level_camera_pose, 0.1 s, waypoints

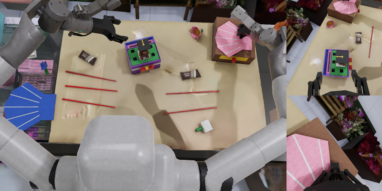R 427 961 633, -10 70 70, 63 -50 59, 0. L -83 759 485, 67 69 28, 39 0 -92, 65. Camera 1040, -1 95 31, 100 1 0
R607740408490570570563450559000 L479690371567569528539500408065

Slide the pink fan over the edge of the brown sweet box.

R605740405490571570563451559000 L479690371567568528539500408066
